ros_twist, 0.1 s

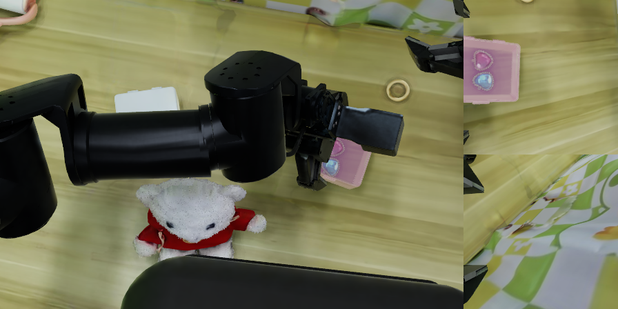R 461 -196 242, 50 56 -66, 74 -67 0, 78. L 312 -105 89, -9 -43 -90, -98 20 1, 106. Camera 157 29 920, 15 2 -99, 12 -99 0

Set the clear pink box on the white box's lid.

right_twist: {linear: {x: 0.000, y: 0.000, z: 0.000}, angular: {x: 0.00, y: 0.00, z: 0.00}}
right_gripper: {position: 0.078}
left_twist: {linear: {x: 0.001, y: -0.029, z: -0.099}, angular: {x: 0.01, y: -0.01, z: -0.04}}
left_gripper: {position: 0.106}
